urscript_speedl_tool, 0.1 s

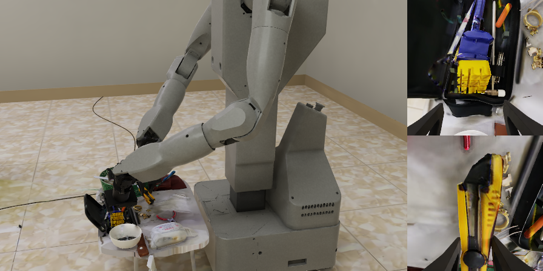R -229 867 1711, -3 100 -4, -88 -4 -47, 32. L -306 842 1527, -20 86 46, 91 -1 42, 61. Base. Camera 937, 0 34 94, 100 0 0

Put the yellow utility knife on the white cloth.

speedl(in_tool([0.047, -0.147, 0.008, 0.04, 0.01, 0.11]), a=5) # right
rq_move(188) # right
speedl(in_tool([0.002, 0.001, 0.069, 0.00, 0.00, 0.00]), a=5) # left
rq_move(79) # left
set_base([0.000, 0.000, 0.00])
